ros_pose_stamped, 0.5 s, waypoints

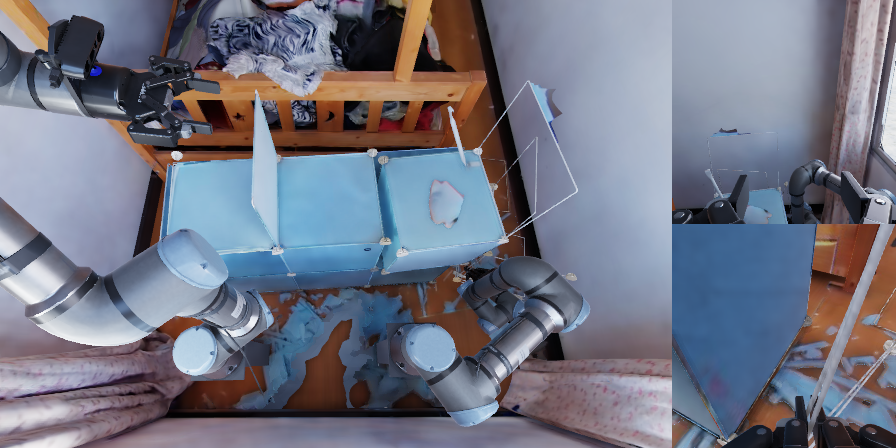R 361 -684 218, 72 37 -59, 47 -88 3, 8. L 325 123 1375, -4 -98 -19, -100 4 0, 75. Camera -31 -54 1786, 37 -1 -93, -2 -100 0
right_pose: {position: {x: 0.3609, y: -0.6836, z: 0.2176}, orientation: {x: -0.863, y: -0.222, z: -0.443, w: 0.099}}
right_gripper: {position: 0.0084}
left_pose: {position: {x: 0.3246, y: 0.1229, z: 1.3748}, orientation: {x: 0.534, y: -0.555, z: 0.441, w: 0.460}}
left_gripper: {position: 0.0745}

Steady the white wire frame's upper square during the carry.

right_pose: {position: {x: 0.3611, y: -0.6736, z: 0.3876}, orientation: {x: -0.858, y: -0.236, z: -0.445, w: 0.101}}
right_gripper: {position: 0.0001}
left_pose: {position: {x: 0.3252, y: 0.1222, z: 1.3742}, orientation: {x: 0.534, y: -0.554, z: 0.443, w: 0.460}}
left_gripper: {position: 0.0746}
